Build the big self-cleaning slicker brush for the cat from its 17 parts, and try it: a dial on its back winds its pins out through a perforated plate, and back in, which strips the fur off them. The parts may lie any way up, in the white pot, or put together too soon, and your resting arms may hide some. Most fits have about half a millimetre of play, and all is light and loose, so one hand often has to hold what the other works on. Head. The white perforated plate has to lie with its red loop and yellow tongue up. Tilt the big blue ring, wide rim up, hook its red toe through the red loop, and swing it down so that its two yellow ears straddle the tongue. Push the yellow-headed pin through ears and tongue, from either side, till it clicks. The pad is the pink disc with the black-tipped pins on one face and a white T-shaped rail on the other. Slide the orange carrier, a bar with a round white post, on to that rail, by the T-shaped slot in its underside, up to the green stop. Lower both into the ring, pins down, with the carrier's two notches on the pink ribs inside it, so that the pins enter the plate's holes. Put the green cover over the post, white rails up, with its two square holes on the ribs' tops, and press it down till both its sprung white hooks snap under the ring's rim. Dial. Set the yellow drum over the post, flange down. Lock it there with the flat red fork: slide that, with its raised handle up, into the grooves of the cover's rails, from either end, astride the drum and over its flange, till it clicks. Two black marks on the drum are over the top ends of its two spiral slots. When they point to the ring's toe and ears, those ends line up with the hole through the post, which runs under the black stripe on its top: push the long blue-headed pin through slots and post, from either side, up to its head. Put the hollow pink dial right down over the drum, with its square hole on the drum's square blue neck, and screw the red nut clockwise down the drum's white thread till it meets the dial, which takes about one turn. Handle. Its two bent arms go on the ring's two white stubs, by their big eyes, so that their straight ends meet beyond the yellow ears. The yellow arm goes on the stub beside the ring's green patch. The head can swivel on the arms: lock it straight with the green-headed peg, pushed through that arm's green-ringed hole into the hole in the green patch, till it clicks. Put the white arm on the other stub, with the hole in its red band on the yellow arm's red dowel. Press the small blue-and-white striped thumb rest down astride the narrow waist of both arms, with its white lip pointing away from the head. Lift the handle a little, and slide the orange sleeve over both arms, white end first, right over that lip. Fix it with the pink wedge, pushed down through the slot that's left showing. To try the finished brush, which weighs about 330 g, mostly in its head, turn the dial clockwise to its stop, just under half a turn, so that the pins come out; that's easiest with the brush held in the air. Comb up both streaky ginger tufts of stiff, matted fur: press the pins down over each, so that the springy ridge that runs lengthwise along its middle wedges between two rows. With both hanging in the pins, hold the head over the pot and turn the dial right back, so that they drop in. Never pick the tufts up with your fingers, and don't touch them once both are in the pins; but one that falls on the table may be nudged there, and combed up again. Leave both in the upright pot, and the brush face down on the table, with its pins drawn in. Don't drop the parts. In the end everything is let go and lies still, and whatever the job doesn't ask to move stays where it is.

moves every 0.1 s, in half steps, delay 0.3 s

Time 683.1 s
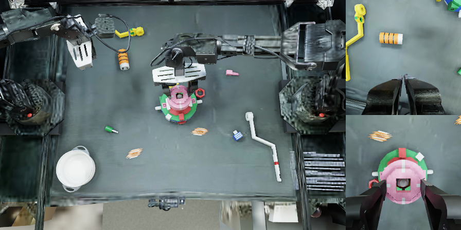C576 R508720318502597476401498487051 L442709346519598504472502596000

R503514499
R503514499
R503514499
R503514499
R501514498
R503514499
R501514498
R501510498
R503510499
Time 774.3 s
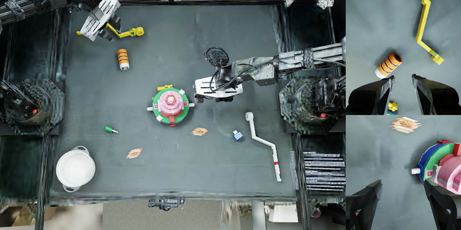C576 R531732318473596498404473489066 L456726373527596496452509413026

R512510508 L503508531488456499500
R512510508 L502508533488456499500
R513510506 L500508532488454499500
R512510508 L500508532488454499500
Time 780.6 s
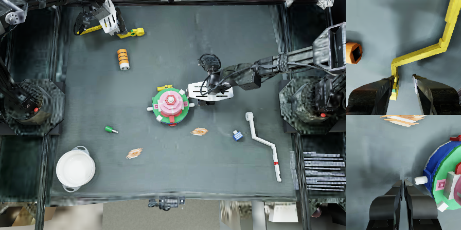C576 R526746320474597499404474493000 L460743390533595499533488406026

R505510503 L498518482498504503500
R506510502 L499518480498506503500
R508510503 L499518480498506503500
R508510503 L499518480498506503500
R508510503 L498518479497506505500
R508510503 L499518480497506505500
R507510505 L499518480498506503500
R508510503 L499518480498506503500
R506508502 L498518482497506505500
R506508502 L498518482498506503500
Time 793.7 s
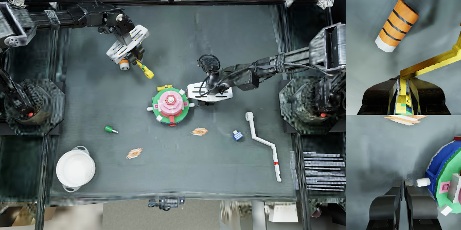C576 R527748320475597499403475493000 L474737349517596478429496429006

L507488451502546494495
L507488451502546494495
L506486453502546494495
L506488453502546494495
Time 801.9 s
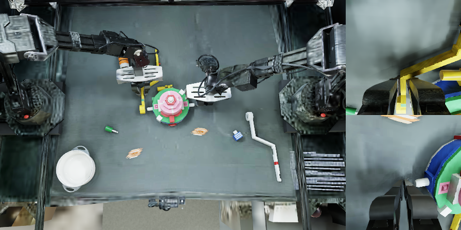C576 R525748320475597499403475493000 L477749327504595470401501489006

L514504500
L514504500
L516504501
L514504500
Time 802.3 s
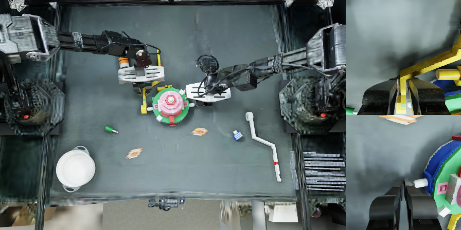C576 R525748320475597499403475493000 L478749326504595470400501490006

L514504500
L516504501
L514504500
L514504500
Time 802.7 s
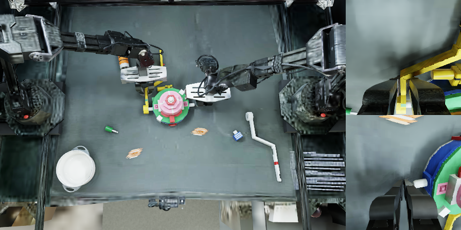C576 R525748320475597499403475493000 L480749327504595470400501490006

L516504501
L516502501
L512502501
L507502500
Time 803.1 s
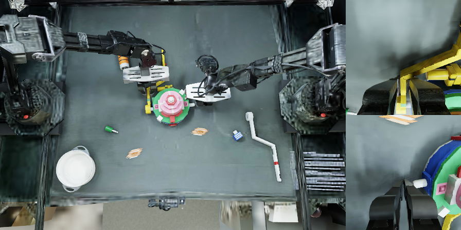C576 R525748320475597499403475493000 L482749327504595470400501490006

L506502499
L504502501
L504504501
L506504499
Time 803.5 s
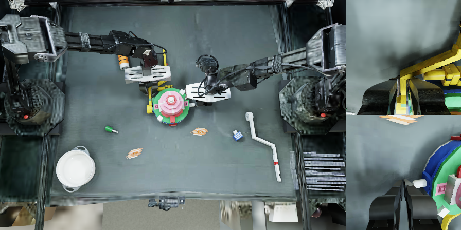C576 R525748320475597499404475493000 L483749327504595470400501491006

L503504499
L504502501
L507502500
L509502501499500497495
L512502501
L513500502
L515500503501498496495
L513498502
L512498504
L509500501
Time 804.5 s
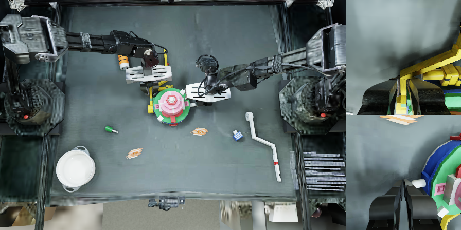C576 R525748320475597499404475493000 L484749327504595470400501490006

L511500502
L508500503
L506500502
L508500503
L508500503
L506500502
L508500503
L506500502
L509498501
L506500502
L508500503
L508500503
L508500503
L506500502
L508498503
L504500501
L498500499500500500495
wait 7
L497500501500500500515
L498500499500500500515
L500500500500500500512
hold
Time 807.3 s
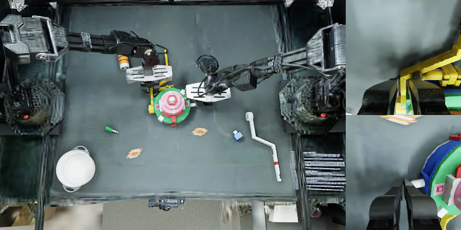C576 R525748320475597499404475493000 L485749327505595469401502490008

hold
hold
hold
hold
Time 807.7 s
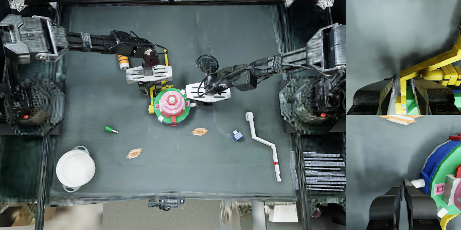C576 R525748320475597499404475493000 L485749327505595469401502490020

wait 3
R509472501 L499486504
R518444503 L497476508
R519440501 L500472510
R519432496501496503500 L506464516
R522426493502490501500 L510456521
R519440494503492499500 L511462520
R521468483507480497500 L508456520505498493500
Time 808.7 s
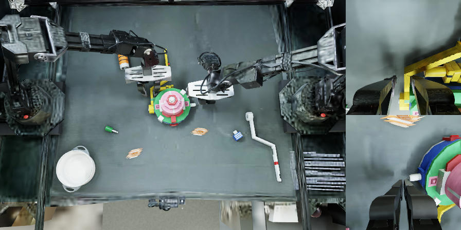C576 R527740320475597499404475491000 L483747326503595468400500491020

R519486472509466497500 L505452518506496492500
R522492464511458495500 L495454494517496483500
R528498463510458492500 L482470470529494476500
R529502464510458492500 L473480447534496472500
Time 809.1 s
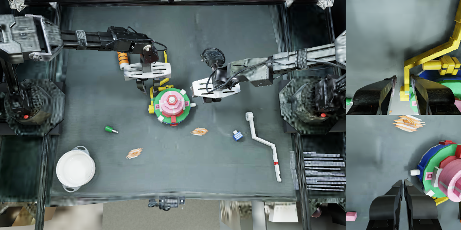C576 R530733317476597499405477479000 L483741327504595469400501491020

R530502467512456494500 L472486435537498472500
R534504468512456494500 L470488438537498472500
R536504469510456492500 L469490442537498472500
R535504471510456492500 L479494464524502480500
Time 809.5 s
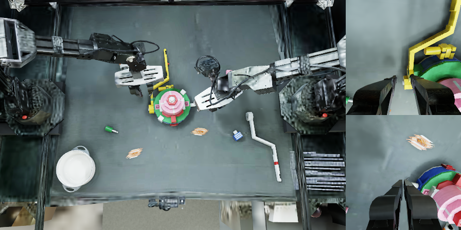C576 R533733311480598499414482453000 L479737320518597487402516486020

R535504473510458492500 L493496485512506489500
R535502473510458492500 L498500506504502498500
R537502475510458492500 L499504509
R538502477510456492500 L500502507
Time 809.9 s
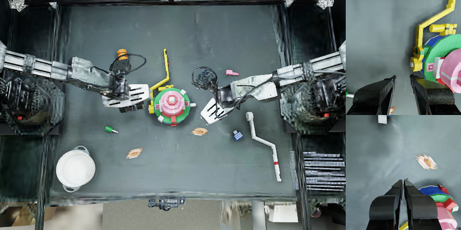C576 R538734306484599501429489430000 L475735311530595501405530488020

R535502478510456492500 L500502507
R537502482510458492500 L500502507
R537502482510458492500 L499504509
R537502482510458492500 L500502507
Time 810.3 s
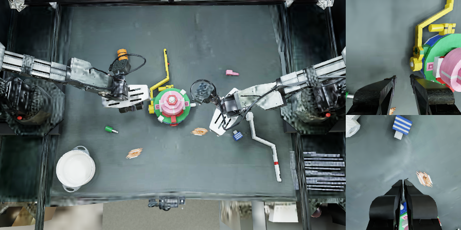C576 R542734301487599503451496413000 L475735311530595501405530488020

R536504483510458492500 L500502507
R527500489506472495500 L500502507
R526500494506476495500 L500502507
R525502495506476495500 L500502507
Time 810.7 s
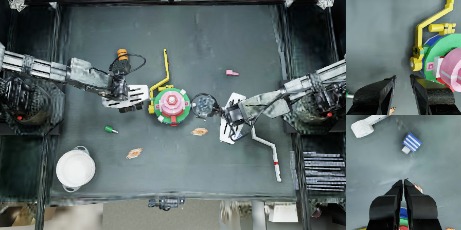C576 R547735297490599506476503403000 L475735311530595501405530488020

R523500494508474496500 L500502507
R521502495505484496500 L499502509
R519502496505486496500 L500502507
R518500498503484495500 L500502507
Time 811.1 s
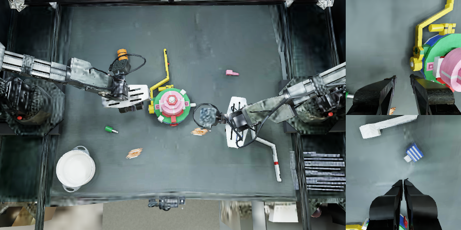C576 R549735296491599508492507401000 L475735311530595501405530488020

R521500498503482495500 L499502509
R521500498505482496500 L500502507
R520500499504486498500 L500502507
R516500499502490497500 L500502507
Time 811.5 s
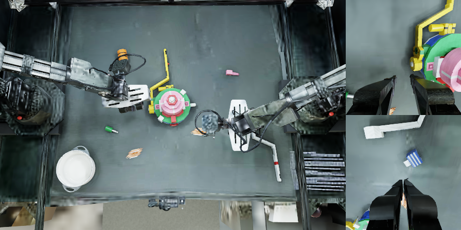C576 R551735295492599509502509400000 L475735311530595501405530488020

R511500502 L500502507
R511502502 L500502507
R509502501 L500502510
R506500502 L501502506
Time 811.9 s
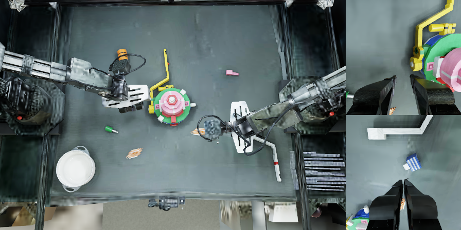C576 R552735294492599510510511401000 L475735311530595501405530488020

R509502501 L501502506
R509502501 L499500504
R508502503 L499502504
R508500503 L499502504
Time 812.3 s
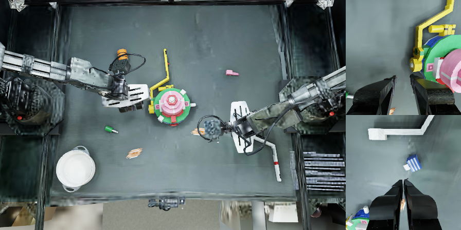C576 R553735294492599510510511401000 L475735312530595501405530488020

R508502503 L499502504
R508502503
R509502501
R509502501 L501502506
R508502503 L499502504
R508500503
R509502501 L499502504
R508502503
R508502503
R509502501
R508502503
R508502503
R509502501
R509502501
R509502501
R508500503
R516500499504486498500
R526502494506470495500
R531500490510460492500
R532500493511458491500
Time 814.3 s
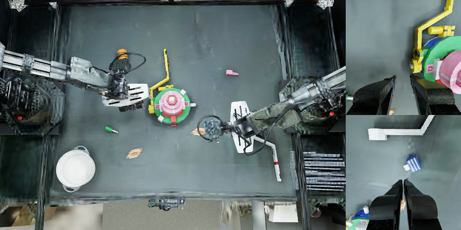C576 R553735294492599511512511401000 L475735312530595502405530488020

R531498494510458492500
R531500494510458492500
R531500497511458491500
R531500497511456491500
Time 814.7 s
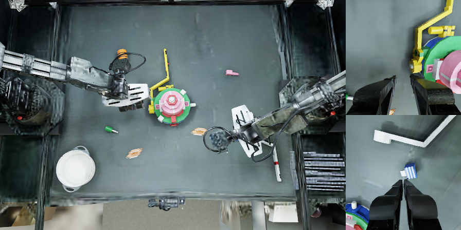C576 R557735292493599514537516409000 L475735312530595502405530488020

R528498498511456491500
R530498499511458491500
R530500499511458491500
R529498500513458492500
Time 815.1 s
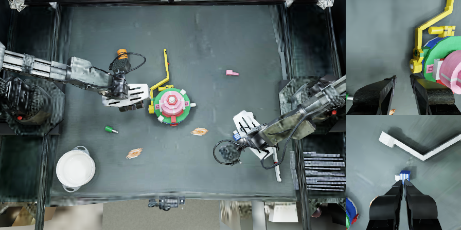C576 R561734290493598518562518423000 L475735312530595502405530488020

R526498501513458492500
R528498502514458490500
R525498503512458489500
R525498503512458489500
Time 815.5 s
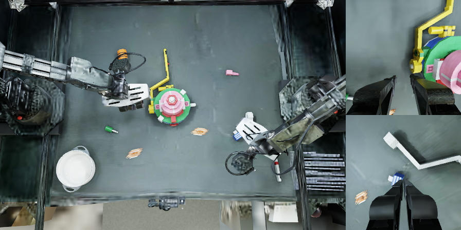C576 R565734289492597523580520444000 L475735312530595502405530488020

R525496505514458490500
R525496505514458490500
R524496504514458490500
R523498506514460490500
